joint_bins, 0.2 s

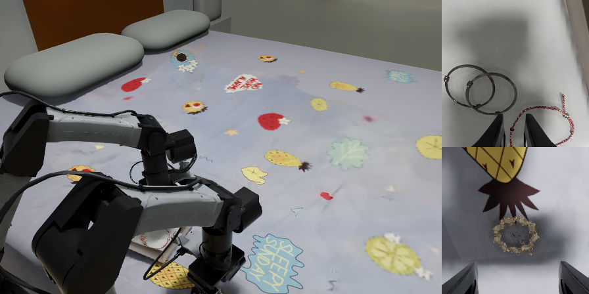R joints -12 89 57 -58 0 -93, 246 -252 317, 0 1 -100, 99 -16 -1, 62. L joints -30 123 102 -67 3 -12, 359 -16 320, -1 -6 -100, -31 -95 6, 17. Camera -119 -486 976, 70 43 -57, 52 -85 0

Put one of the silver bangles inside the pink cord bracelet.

128 128 128 128 128 128 161 128 128 128 128 128 128 43
